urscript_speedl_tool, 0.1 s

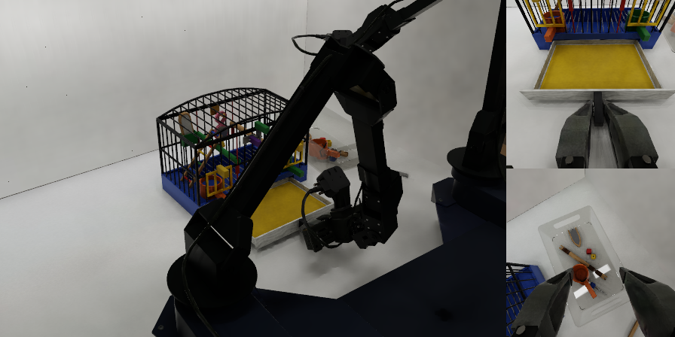R 211 498 1227, -2 80 60, 100 -1 5, 68. L 113 642 871, -52 51 69, 80 0 60, 12. Camera 668, 0 50 87, 100 0 0

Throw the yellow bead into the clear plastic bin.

speedl(in_tool([0.000, 0.000, 0.000, 0.00, 0.00, 0.00]), a=5) # right
rq_move(0) # right
speedl(in_tool([0.000, 0.000, 0.000, 0.00, 0.00, 0.00]), a=5) # left
rq_move(255) # left
